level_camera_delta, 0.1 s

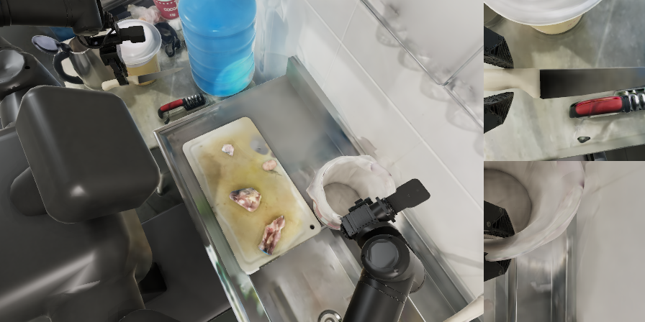R 352 792 169, 44 87 23, 47 0 -88, 9. L -434 908 698, 1 100 -6, 24 -7 -97, 32. Camera 1080, 0 93 38, 100 0 0

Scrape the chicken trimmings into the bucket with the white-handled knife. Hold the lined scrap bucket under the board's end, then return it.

R501501480499500500491 L502469494497499499468
